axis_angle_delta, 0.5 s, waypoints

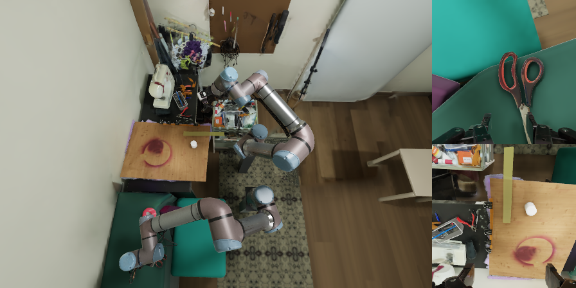R 378 -276 425, 49 0 -87, -1 100 -1, 88. L 690 556 69, -1 0 -100, 30 95 -1, 47. Camera 284 394 1450, 1 -38 -93, -100 -2 0

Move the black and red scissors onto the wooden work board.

left position: 0.4 3.7 -3.8; rotation: 0.03 -0.04 1.00 7.9; gripper: 5.6
